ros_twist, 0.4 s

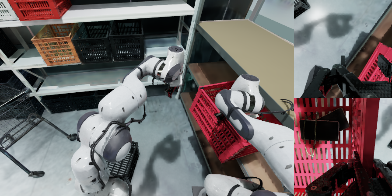R 362 -352 881, 0 1 -100, -30 95 1, 14. L 519 -68 958, 13 -10 -99, 69 -70 16, 61. Camera -129 78 1607, 68 3 -73, 3 -100 -1

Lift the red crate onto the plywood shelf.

right_twist: {linear: {x: 0.008, y: -0.055, z: 0.002}, angular: {x: -0.01, y: -0.01, z: -0.38}}
right_gripper: {position: 0.054}
left_twist: {linear: {x: -0.041, y: 0.113, z: -0.068}, angular: {x: 0.02, y: 0.04, z: 0.14}}
left_gripper: {position: 0.062}
